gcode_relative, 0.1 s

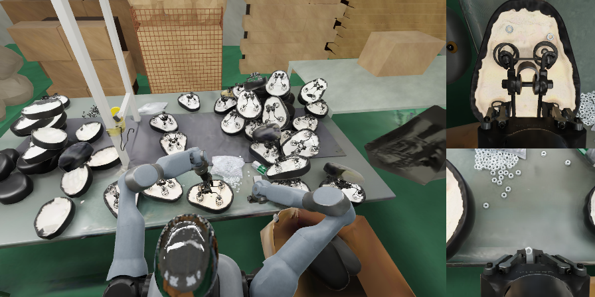R 514 -283 102, 31 3 -95, 8 -100 0, 11. L 576 -37 158, -4 -29 -96, 99 -12 -1, 50. Camera -128 -61 1224, 70 -4 -71, -3 -100 2

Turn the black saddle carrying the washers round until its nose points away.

T1 G91 G1 X0.5 Y-0.4 Z0.7 A-0.2 B-0.1 C0.1 S0.0
T2 G91 G1 X0.0 Y0.0 Z0.0 A0.1 B-0.1 C-4.2 S9.0
